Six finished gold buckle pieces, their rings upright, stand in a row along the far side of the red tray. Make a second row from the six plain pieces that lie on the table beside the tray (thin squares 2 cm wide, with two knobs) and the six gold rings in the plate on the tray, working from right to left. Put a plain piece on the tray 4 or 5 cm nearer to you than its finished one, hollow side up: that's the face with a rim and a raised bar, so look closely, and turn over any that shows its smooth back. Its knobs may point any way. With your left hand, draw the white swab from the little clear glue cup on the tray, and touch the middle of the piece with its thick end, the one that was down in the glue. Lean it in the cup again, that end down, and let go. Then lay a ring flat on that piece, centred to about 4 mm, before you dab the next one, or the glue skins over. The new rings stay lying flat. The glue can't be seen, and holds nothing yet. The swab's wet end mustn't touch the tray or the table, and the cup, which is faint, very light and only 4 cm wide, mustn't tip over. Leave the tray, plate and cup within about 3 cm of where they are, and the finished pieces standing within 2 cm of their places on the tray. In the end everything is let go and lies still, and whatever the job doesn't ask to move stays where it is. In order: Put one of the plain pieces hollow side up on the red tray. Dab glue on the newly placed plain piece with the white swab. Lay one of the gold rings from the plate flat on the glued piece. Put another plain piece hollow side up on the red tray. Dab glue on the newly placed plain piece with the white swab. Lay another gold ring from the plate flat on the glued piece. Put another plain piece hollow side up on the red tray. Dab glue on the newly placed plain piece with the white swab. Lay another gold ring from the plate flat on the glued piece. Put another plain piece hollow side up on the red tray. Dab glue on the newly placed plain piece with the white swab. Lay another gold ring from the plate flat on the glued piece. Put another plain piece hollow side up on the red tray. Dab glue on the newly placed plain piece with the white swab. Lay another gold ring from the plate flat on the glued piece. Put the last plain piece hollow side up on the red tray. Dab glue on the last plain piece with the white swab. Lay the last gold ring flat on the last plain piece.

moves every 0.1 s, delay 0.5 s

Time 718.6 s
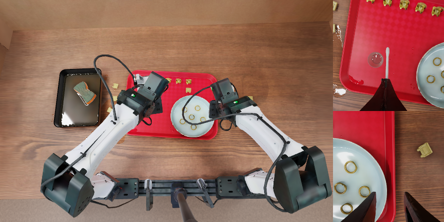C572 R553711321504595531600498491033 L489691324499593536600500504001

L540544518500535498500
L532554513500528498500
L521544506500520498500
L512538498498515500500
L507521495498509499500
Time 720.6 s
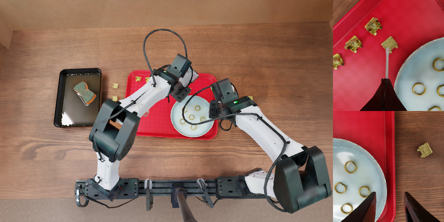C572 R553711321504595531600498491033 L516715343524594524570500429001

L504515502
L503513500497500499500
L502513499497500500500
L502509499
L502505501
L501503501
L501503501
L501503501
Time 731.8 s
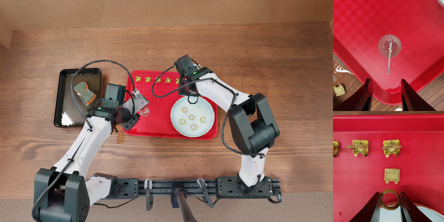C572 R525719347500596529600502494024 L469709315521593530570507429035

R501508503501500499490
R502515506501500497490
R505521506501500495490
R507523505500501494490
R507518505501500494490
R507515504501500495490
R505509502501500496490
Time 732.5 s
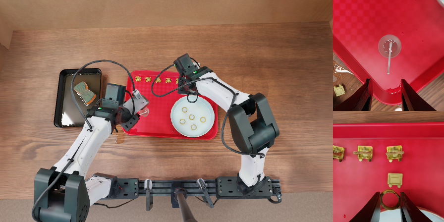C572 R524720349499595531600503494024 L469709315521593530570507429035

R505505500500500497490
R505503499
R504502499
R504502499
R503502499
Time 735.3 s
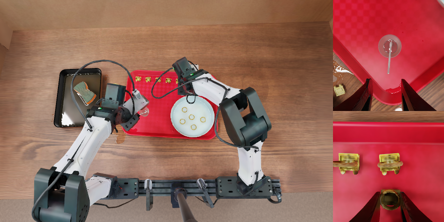C572 R526728351505595532600497494024 L469709315521593530570507429035

hold
hold
hold
R499492502502500501500
R498484504504500502500
R499468502506500502500
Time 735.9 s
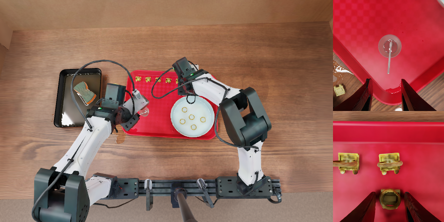C572 R526728351505595532600497494035 L469709315521593530570507429035

R501451501507500503500
R518440499507500503500
R534438499508500502500
R554455494505499502500
R562472489503497501500
R565485486501495502500
R562487487502494502500
R560486488502493503500
R559485488503492503500
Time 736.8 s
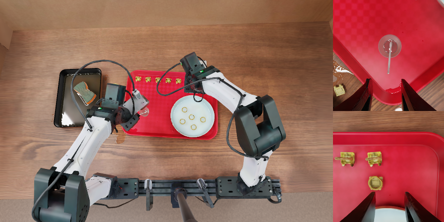C572 R537713349506594535600497491035 L469709315521593530570507429035

R559488489503491503500
R558492490504490503500
R549505492504490501500
R541516494504490500500
R524518496503491500500
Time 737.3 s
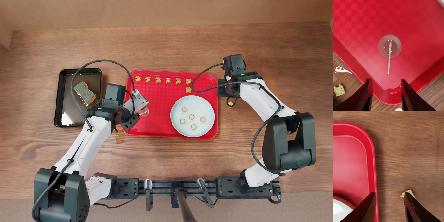C572 R569712342506595530599497489035 L469709316521593530570507429035

R513517498502492500500
R501512500501493501500
R497505502501495502500
R496499504502497502500
R497498505503498502500
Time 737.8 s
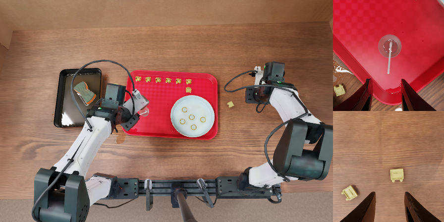C572 R593717337506595531600496492035 L469709316521593530570507429035

R497498505503499502500
R497498504502499502500
R497499502
R498499502
R499499502
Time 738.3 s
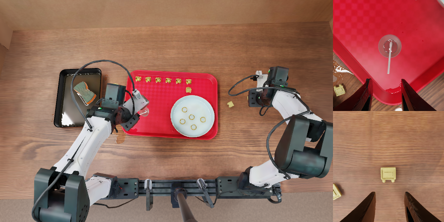C572 R594720336505595531600496497035 L469709316521593530570507429035

hold
hold
hold
hold
hold
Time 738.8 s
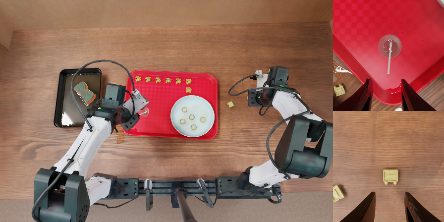C572 R593720337503595532600498498035 L469709316521593530570507429035

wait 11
R501507504
R501515507501500501500
R500522507
R499525505498499502500
R498521503498499502500
R498517502
R498508502
R498504500
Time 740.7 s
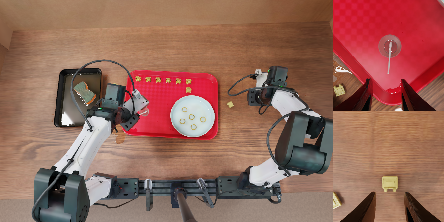C572 R594724340503594534600497498035 L469709316521593530570507429035

R498501500
R498501499
R498501499
R498501499
R498501499
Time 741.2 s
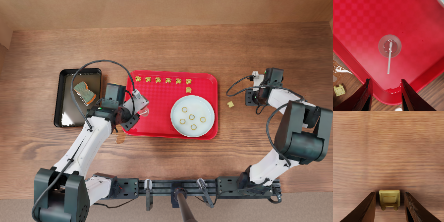C572 R594730341502595532600498498035 L469709316521593530570507429035

R498501499
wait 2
R499501499499500501477
R499501499499500501477
R499501499499500501489
R500501499499500500492
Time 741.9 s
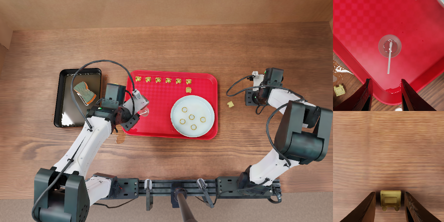C572 R593730341502594533600499498035 L469709316521593530570507429035

R500501499500500500492
R500501499500500500492
R500492502502500500490
R501483505505500499490
R499464503507500499490
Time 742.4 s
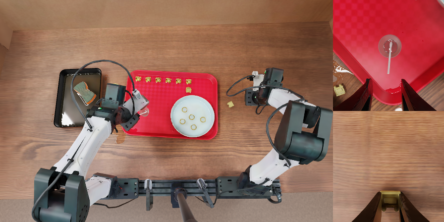C572 R593730341501594533600499499020 L469709316521593530570507429035

R497445501509500499490
R486425506510500499490
R475417512509501499490
R453433519508501499490
R437452521508502498490
R428473517505505499490
R428481514504507499490
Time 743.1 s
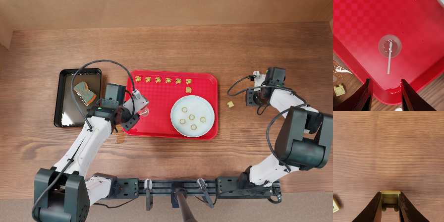C572 R592721338500595532600500499020 L469709316521593530570507429035

R429485516504509498490
R429491515502510498490
R429493515501510498490
R429492516503510499490
R429498517504510499490
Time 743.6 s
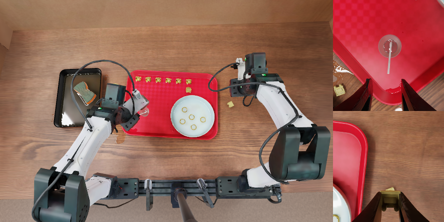C572 R564705344496594535600501507020 L469709316521593530570507429035

R431506515504509500490
R446525513503509500490
R461538510503508501490
R480538509503508500490
R490533506503506499490
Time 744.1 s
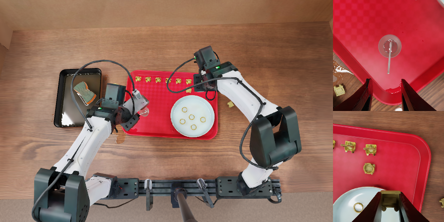C572 R531706348498595532600500506020 L469709316521593530570507429035

R497524503503505498490
R500522499502503497490
R503522496500503496490
R503521495500502496490
R503514495500502496490
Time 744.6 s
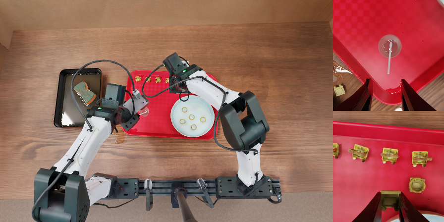C572 R515721351498595532600502501020 L469709316521593530570507429035

R503507496501502496490
R502503496502502497490
R502502497502502497490
R502503496502502497490
R502503496502502497490
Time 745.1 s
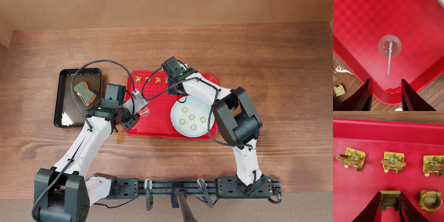C572 R514728352499595531600501500020 L469709316521593530570507429035

R502502497501502498490
hold
R502499501
hold
hold
hold
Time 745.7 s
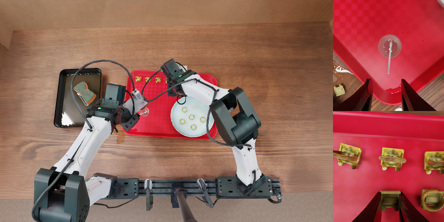C572 R514729351501595532600499499020 L469709316521593530570507429035

R500499500500500500515 L502508502498501500500
R500499500500500500515 L504515503497502500500
R499491501502500501510 L506526505495503499500
R498484503503500502500 L508533504492505499500
R499467502505500503500 L507531500492505499500
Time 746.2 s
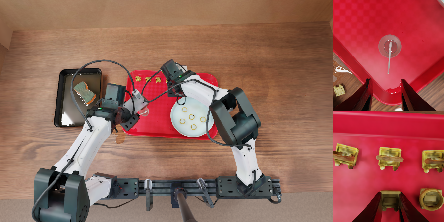C572 R515729351502595532600498498020 L469709316521593530570507429035

R500450500507500504500 L506526499493505499500
R514438492506498502500 L505515500496503499500
R527436486504497500500 L504510498497503499500
R545454476501495499500 L503505499
R557472472499493499500 L503504499
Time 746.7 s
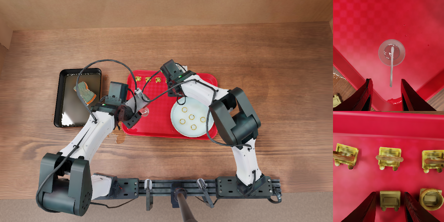C572 R515729351502595532600498498033 L471717318522594525568504427035

R561488470497492499500 L502504499
R555495471497490501500 L502505499
R537497479499490502500 L502504499
R524497486499491502500 L501502499
R509495494501492503500
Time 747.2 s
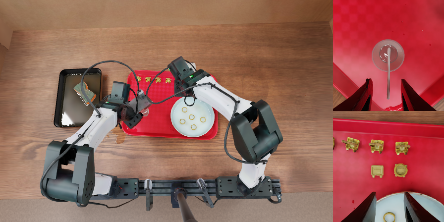C572 R527711342502594534600498500033 L472720318523594523567502425035

R503493499501494503500
R500491501502496503500
R500490502502497503500
R500490502502498503500
R500491503502498503500
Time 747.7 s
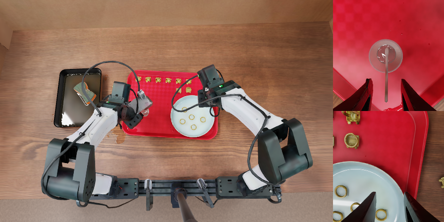C572 R544713333502595530600496506033 L472721318524595522566501425035

R500493502
R500496501
R500498501
hold
hold
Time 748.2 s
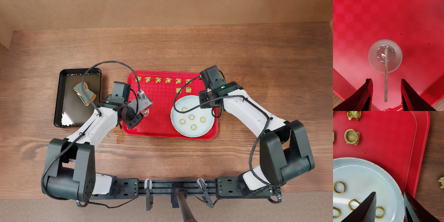C572 R544712333499595531600498508033 L472721318524595522566501425035

hold
hold
L500500500500499500465
L500500500500499500465
L500500500500499500488
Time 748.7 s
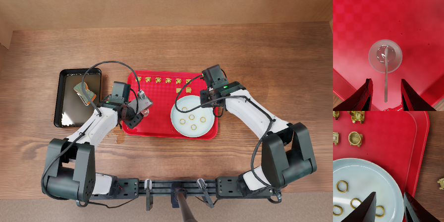C572 R544711333498595531600499510033 L472721318524595522566501425035

hold
hold
hold
L501492503503500499500
L501484505506500498500
L501466503510500498500
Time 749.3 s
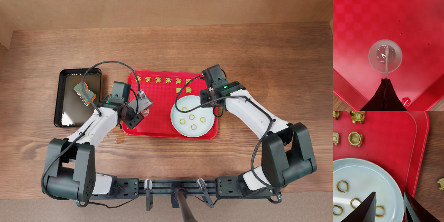C572 R544711333498595531600499510033 L472721318524595522566501425001

L501449500513500497500
L505440503509500496500
L510439509504500496500
L530447527500499495500
L548455539499499494500
L560476543497499496500
L562489542496497499500
L558506539497496501500
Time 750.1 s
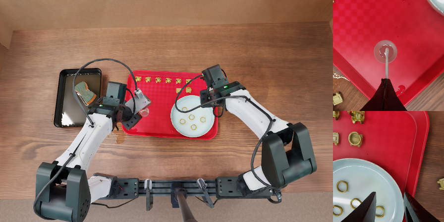C572 R544711333498595531600499510033 L472706317525593527566503425001

L553518539499495502500
L538535532500495503500
L528545526501496503500
L515538516501496503500
L509527511501497502500
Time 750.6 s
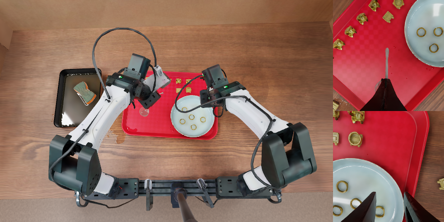C572 R544711333498595531600499510033 L495698333530593522563498423001

L504512506502498502500
L501506502
L500504500
L500504499
L500504499
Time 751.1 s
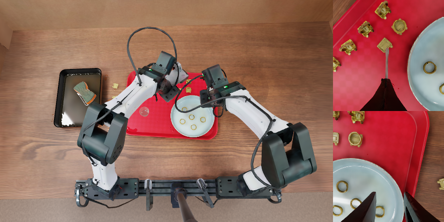C572 R544711333498595531600499510033 L507714342527594522566499425001

L500504499
L499504499
L498504499
L499503499
hold
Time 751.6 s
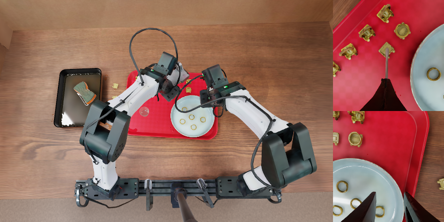C572 R544711333498595531600499510033 L508715343527593524566500425001

hold
hold
hold
L500505501
L500511502499500500500
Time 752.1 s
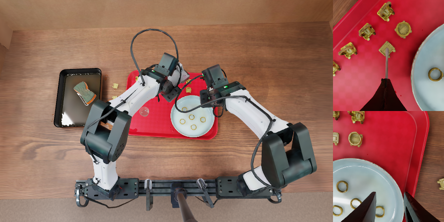C572 R544711333498595531600499510033 L508716343525594524567501425001

L500514501
L499514500498500501500
L499510501
L500508502499500501500
L499505501
L499503501
L499503501
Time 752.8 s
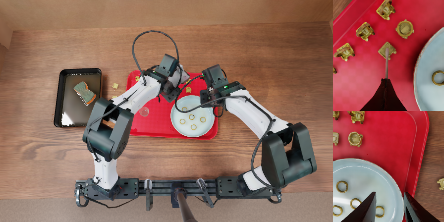C572 R544711333498595531600499510033 L508720344525594523567500425001

L499503501
L499503501
L499503501
L499502501
L500502501
L501494502501500499500
L501487503503500498500
L502469505506500496500
L503451507509500494500
L498435502508500494500
L493420497507500495500
L480418490505500495500
L469424484503500496500
R493501498 L454443475501501499500
